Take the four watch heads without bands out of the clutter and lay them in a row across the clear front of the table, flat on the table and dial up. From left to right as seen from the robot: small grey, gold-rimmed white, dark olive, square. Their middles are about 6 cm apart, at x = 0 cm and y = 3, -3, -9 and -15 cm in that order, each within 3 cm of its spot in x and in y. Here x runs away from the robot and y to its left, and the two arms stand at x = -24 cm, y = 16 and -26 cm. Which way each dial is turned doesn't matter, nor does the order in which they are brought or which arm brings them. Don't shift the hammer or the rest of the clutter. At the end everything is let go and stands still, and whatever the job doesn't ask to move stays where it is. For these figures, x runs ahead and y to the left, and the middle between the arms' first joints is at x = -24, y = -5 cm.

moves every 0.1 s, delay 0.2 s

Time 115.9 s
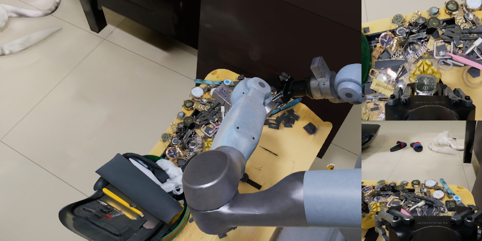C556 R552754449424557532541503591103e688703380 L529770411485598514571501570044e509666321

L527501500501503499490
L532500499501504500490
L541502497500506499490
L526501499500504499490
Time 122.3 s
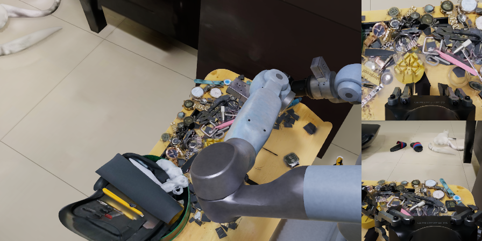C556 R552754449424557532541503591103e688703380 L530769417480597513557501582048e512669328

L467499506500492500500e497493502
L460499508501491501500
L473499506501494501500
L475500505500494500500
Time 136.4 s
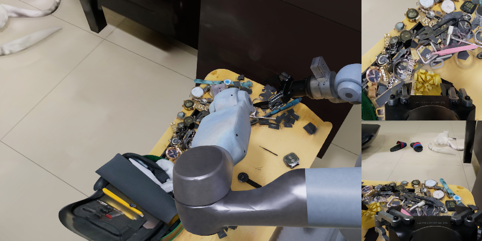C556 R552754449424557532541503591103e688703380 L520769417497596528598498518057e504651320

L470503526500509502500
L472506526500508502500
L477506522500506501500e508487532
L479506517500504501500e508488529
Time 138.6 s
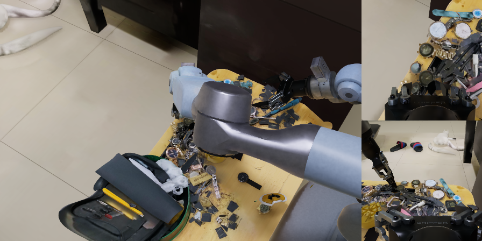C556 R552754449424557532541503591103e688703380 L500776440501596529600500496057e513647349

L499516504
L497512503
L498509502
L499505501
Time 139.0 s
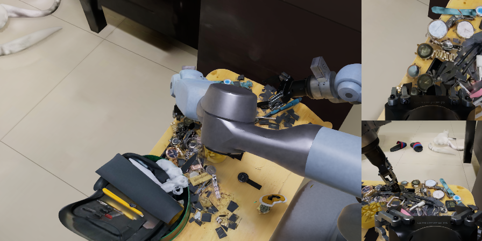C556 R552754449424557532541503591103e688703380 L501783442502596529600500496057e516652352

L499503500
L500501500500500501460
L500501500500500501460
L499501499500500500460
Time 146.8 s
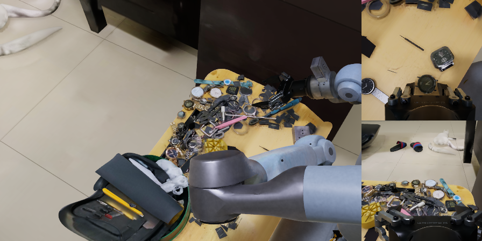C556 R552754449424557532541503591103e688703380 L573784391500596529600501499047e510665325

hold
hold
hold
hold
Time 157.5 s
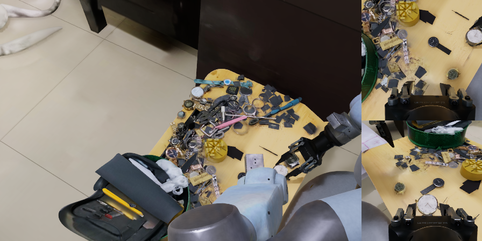C556 R566775386432568472462499592046e690682445 L536761358500596529600500499056e503625282

R495512487500493499490e491512494
R497512491500495499490
R497510493500496500490
R498508494500497500490
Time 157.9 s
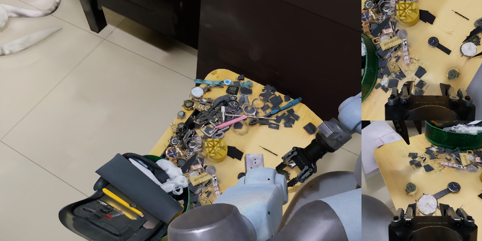C556 R564779381436569466453500588046e685687444 L536761358500596529600500499056e503625282

R498507496
R499507497
R500508497
R500507497
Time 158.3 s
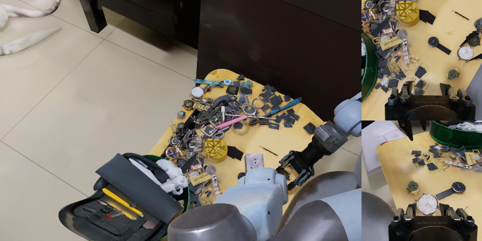C556 R564782380437569465451500587046e683688444 L536761358500596529600500499056e503625282

R499507497
R499505497
R500502498
hold
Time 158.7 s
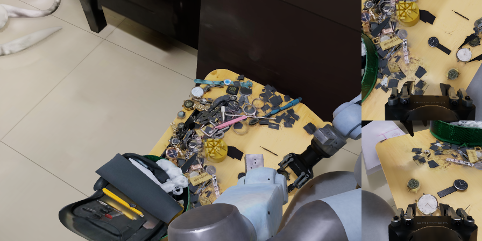C556 R564784379437569465451500587046e683690443 L536761358500596529600500499056e503625282

hold
hold
R500500499500500500514
R500500499500500500509
R500500499500500500506
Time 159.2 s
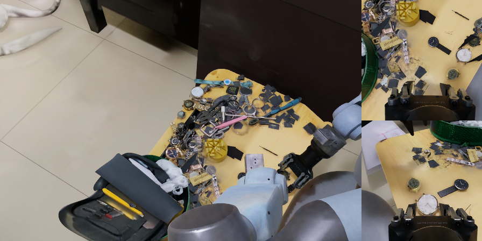C556 R564784379437569464451500587047e683690443 L536761358500596529600500499056e503625282

hold
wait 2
R502496500
R503491501
R510479504
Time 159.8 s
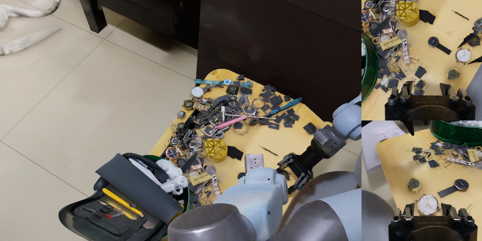C556 R564784379437569464450500587054e684688443 L536761358500596529600500499056e503625282

R514469506
R521463502
R526459498
R517474497
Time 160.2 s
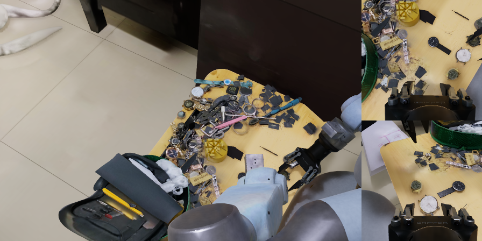C556 R570774381437570465451500587054e688682447 L536761358500596529600500499056e503625282

R503490497
hold
hold
hold
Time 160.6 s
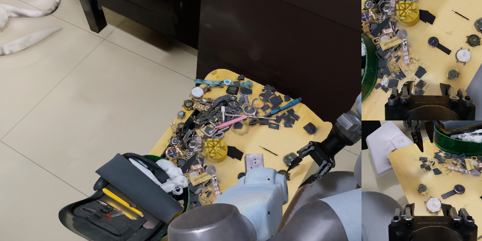C556 R574767379438569464450500587054e692676449 L536761358500596529600500499056e503625282

hold
hold
hold
hold
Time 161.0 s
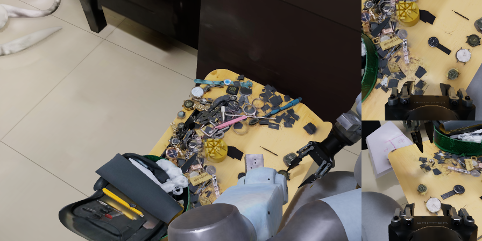C556 R574767379437569464450500587054e692676449 L536761358500596529600500499056e503625282

hold
hold
hold
hold
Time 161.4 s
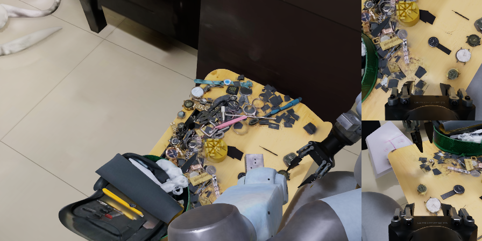C556 R574767380437569464450500587054e692676449 L536761358500596529600500499056e503625282

hold
hold
hold
hold
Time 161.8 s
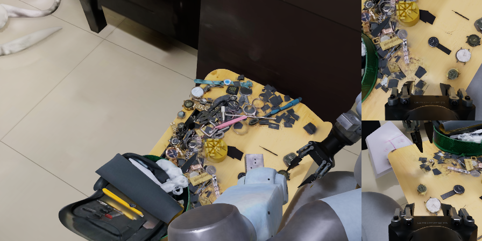C556 R574767380437569464450500587054e692676449 L536761358500596529600500499056e503625282

done
